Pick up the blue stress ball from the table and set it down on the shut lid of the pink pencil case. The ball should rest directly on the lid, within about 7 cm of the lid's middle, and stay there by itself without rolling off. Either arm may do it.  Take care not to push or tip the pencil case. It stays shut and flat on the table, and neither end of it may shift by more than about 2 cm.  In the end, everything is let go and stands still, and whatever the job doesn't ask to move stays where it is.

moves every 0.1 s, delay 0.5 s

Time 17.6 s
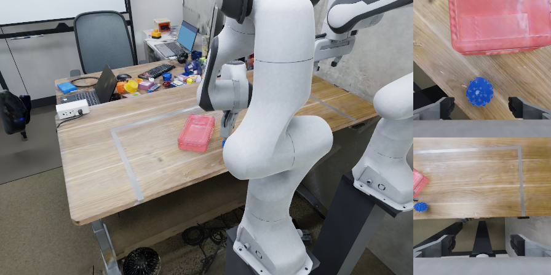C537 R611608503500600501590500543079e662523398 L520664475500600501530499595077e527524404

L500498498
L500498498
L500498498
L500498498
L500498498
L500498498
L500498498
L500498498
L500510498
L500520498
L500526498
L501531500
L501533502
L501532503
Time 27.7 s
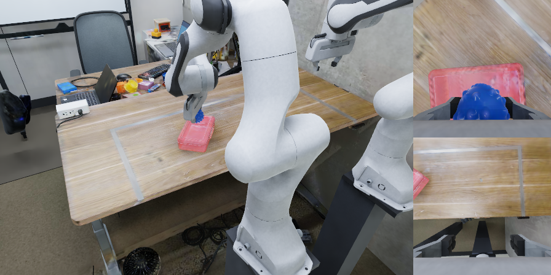C537 R611608503500600501590500543079e662523398 L487660498499600501530499595054e514532415

hold
hold
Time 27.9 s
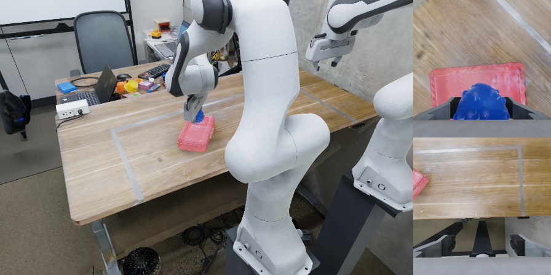C537 R611608503500600501590500543079e662523398 L487660498500600501530499595054e515532414

L500503501
L500506501
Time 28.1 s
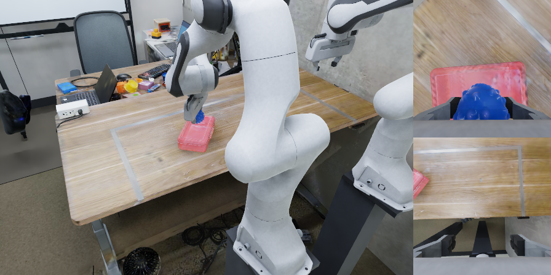C537 R611608503500600501590500543079e662523398 L487660497500600501530500595054e515531414

L500509501
L500512501
L499514502
L499516503
L498518504
L498520505
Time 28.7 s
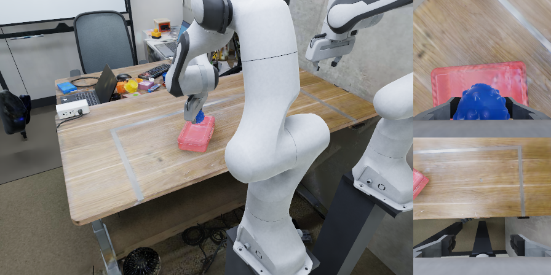C537 R611608503500600501590500543079e662523398 L487660497500600500530500595054e515531414

L498521507
L498522507
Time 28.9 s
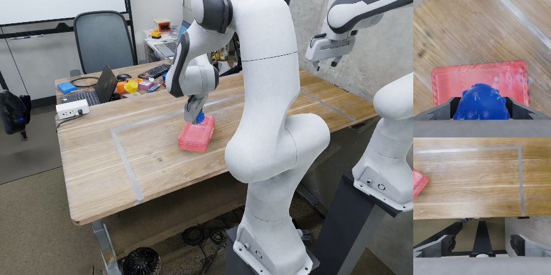C537 R611608503500600501590500543079e662523398 L487660497500600500530500595054e515531414

L497522508
L497522508
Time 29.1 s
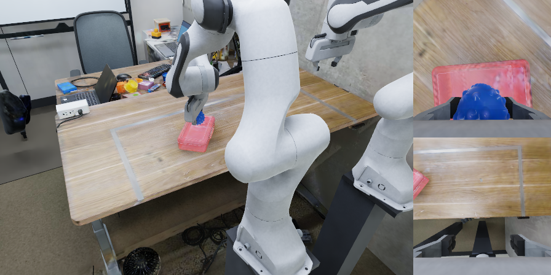C537 R611608503500600501590500543079e662523398 L488661496500600499530501595054e515532415

L497522508
L497522509
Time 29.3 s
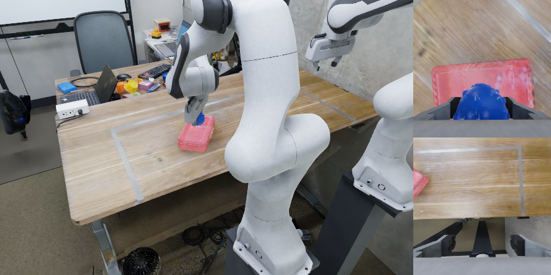C537 R611608503500600501590500543079e662523398 L488662495500600499530501595054e515532415

L497523509
L500500500500500500500
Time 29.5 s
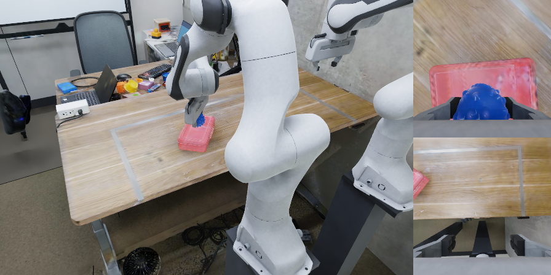C537 R611608503500600501590500543079e662523398 L488664495500600499530501595054e514533416

hold
hold
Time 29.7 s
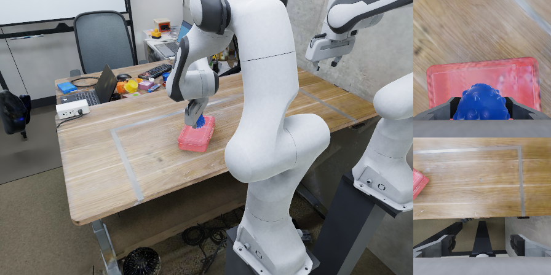C537 R611608503500600501590500543079e662523398 L488665495500600499530501595054e514533416

hold
hold
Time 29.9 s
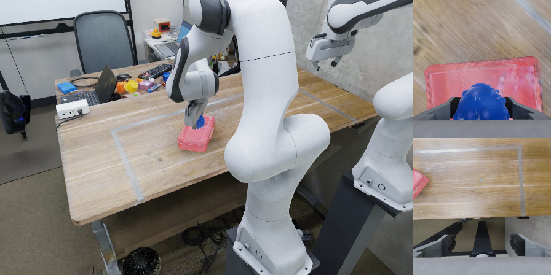C537 R611608503500600501590500543079e662523398 L488665495499600499530501595054e514533417

L500502500500500500524
L500502500500500500524
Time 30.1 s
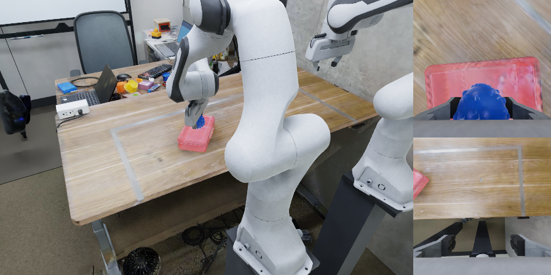C537 R611608503500600501590500543079e662523398 L488665495499600499530501595054e514533417

L500502500500500500515
hold
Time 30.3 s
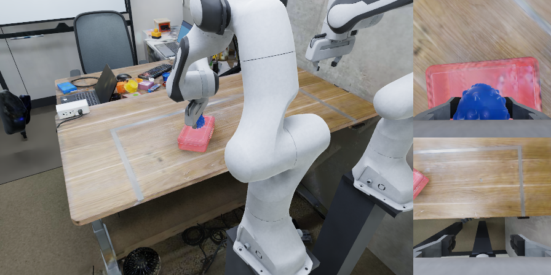C537 R611608503500600501590500543079e662523398 L488665495499600499530501595054e514533416

hold
hold
L500492502
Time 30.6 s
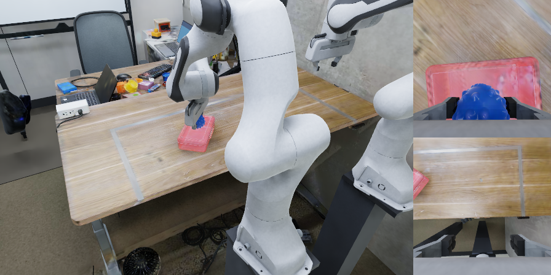C537 R611608503500600501590500543079e662523398 L488665495499600499530501595071e514533416

L500483502
L500466502
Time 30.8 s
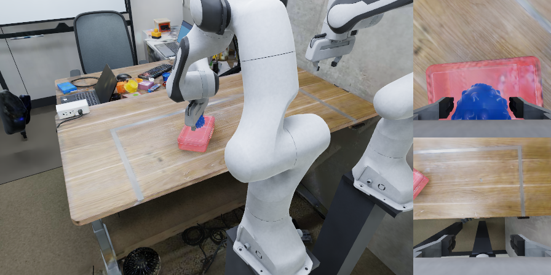C537 R611608503500600501590500543079e662523398 L488665495499600499530502595078e514533417

L500451501
L501443501
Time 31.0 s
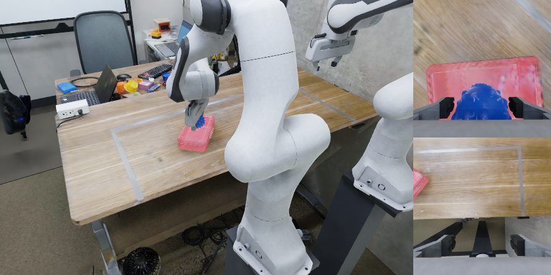C537 R611608503500600501590500543079e662523398 L488665495499600499530502595078e514533416

L503441501
L505453501
L506466501
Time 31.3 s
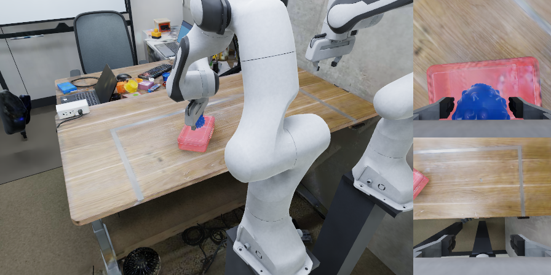C537 R611608503500600501590500543079e662523398 L487663495499600499531502595078e515532415

L506482501501501497500
L505494501500501496500
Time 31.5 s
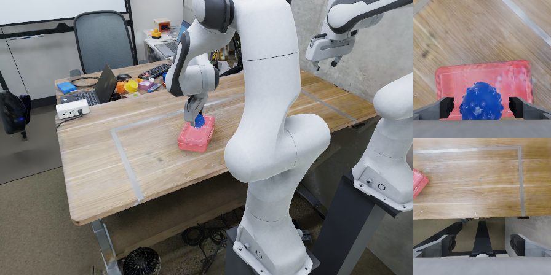C537 R611608503500600501590500543079e662523398 L487656495498600498530502595078e517529412

L505500500500501496500
L505501501500501496500
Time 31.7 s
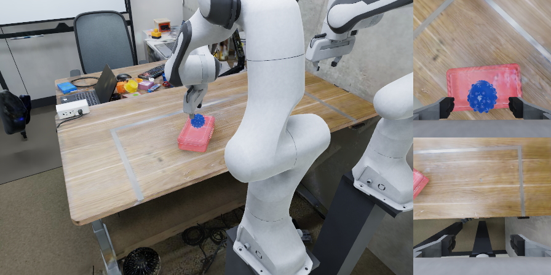C537 R611608503500600501590500543079e662523398 L486647496497600498530503595078e519526407

L505500501501501497500
L505500501501502497500
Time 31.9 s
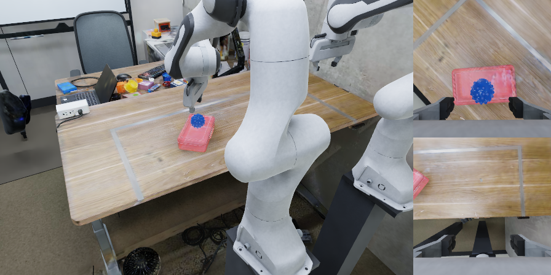C537 R611608503500600501590500543079e662523398 L486644496496600499530502596078e520525405

L503500501500502497500
hold
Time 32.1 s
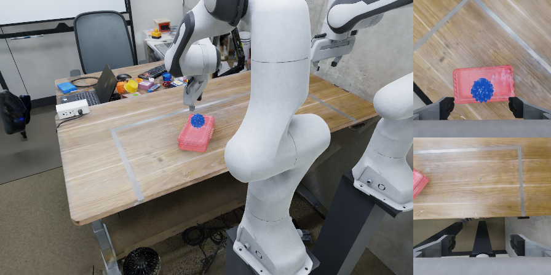C537 R611608503500600501590500543079e662523398 L487643495497600498529502596078e521524404

hold
L498500500
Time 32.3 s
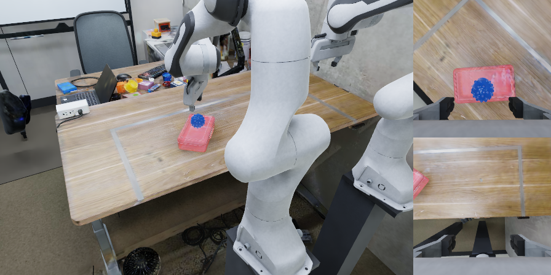C537 R611608503500600501590500543079e662523398 L487643495497600499529502596078e521524404

L498500501
hold
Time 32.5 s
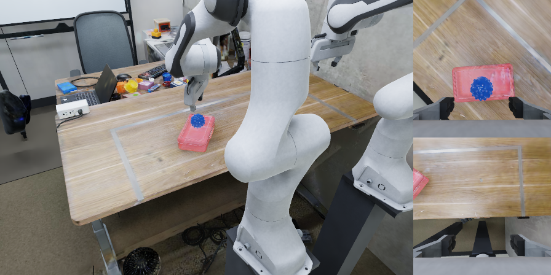C537 R611608503500600501590500543079e662523398 L488643496499600499530502595078e521524404

hold
hold
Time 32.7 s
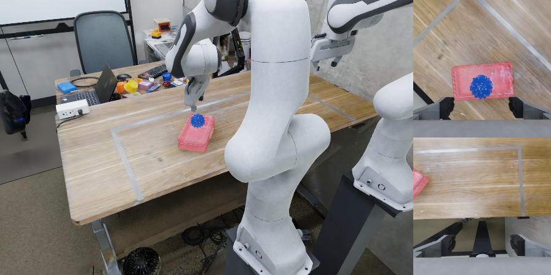C537 R611608503500600501590500543079e662523398 L488643495500600499531501595078e521524404

hold
hold
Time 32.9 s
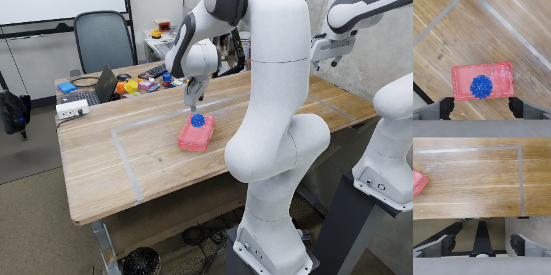C537 R611608503500600501590500543079e662523398 L488643495500600499531501595078e521524404

hold
hold
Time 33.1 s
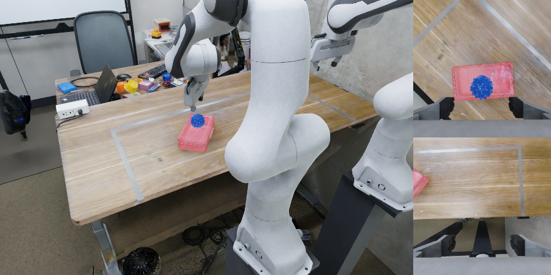C537 R611608503500600501590500543079e662523398 L488643495500600499531501595078e521524404

hold
hold
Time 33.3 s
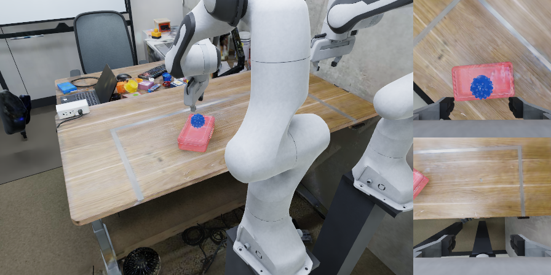C537 R611608503500600501590500543079e662523398 L488643495500600499531501595078e521524404

hold
hold
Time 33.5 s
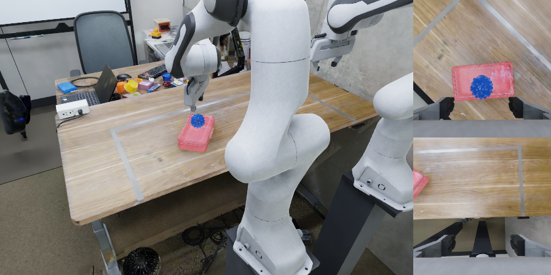C537 R611608503500600501590500543079e662523398 L488643495500600499531501595078e521524404

hold
hold
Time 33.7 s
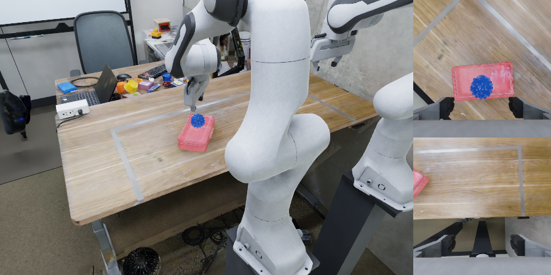C537 R611608503500600501590500543079e662523398 L488643495500600499531501595078e521524404

hold
hold
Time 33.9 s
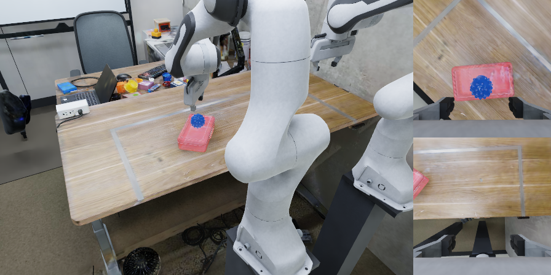C537 R611608503500600501590500543079e662523398 L488642496500600499531501595078e521524404

done
